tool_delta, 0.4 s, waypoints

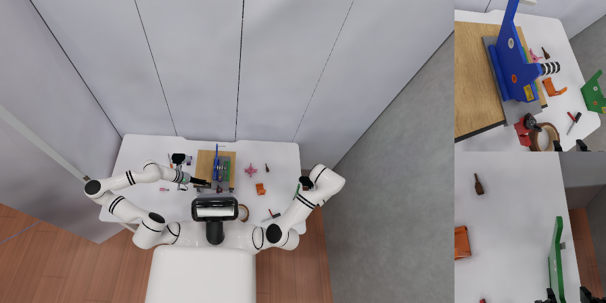R 401 1313 420, 2 96 26, 99 0 -11, 34. L -97 1162 458, 63 77 12, 76 -56 -33, 21. Camera 1465, 0 88 48, 100 0 0

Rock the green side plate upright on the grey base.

R496503512500499500499 L500500500500500500501
